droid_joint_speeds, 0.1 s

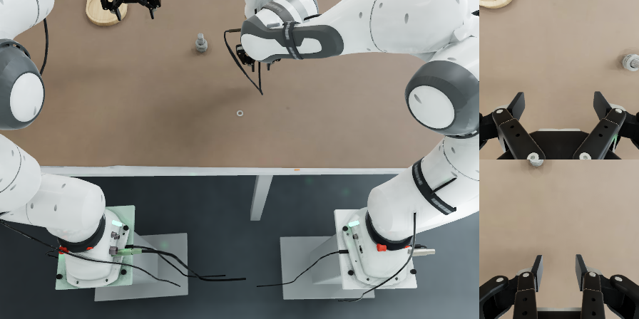R joints 12 7 25 -122 -6 127 37, 436 -72 81, 0 -4 -100, 9 -100 4, 41. L joints -13 -1 -5 -117 0 117 -19, 534 275 166, 0 0 -100, 7 -100 0, 87. Camera -219 6 985, 37 -2 -93, 0 -100 2

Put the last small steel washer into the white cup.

[0.13, -0.10, 0.11, -0.21, 0.02, 0.14, 0.24, 0.53, 0.00, 0.00, 0.00, 0.00, 0.00, 0.00, 0.00, 0.00]
